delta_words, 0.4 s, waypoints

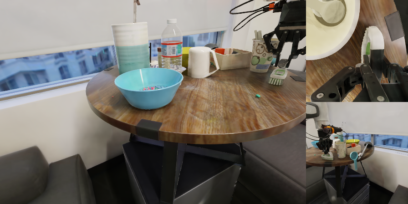R 399 137 473, 1 100 -3, 72 -3 -69, 20. Camera 193, -3 47 88, 100 6 0

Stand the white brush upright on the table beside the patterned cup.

R left 2 up 2 away 1 tipaway 2 tipleft 1 close 20
